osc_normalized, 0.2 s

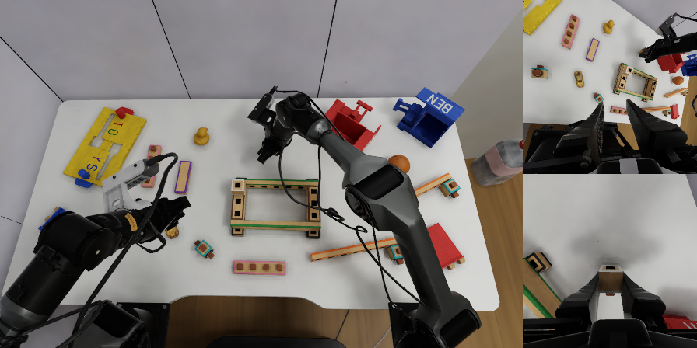R 451 6 33, 12 20 -97, 83 -56 -1, 31. L 194 208 242, 40 -23 -89, 32 -87 37, 38. Camera 12 8 854, 40 3 -92, 0 -100 -4

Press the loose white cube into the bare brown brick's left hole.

[-0.025, -0.063, 0.083, -0.002, 0.004, -0.228, 1.00, 0.000, 0.000, 0.000, 0.000, 0.000, 0.000, 0.24]
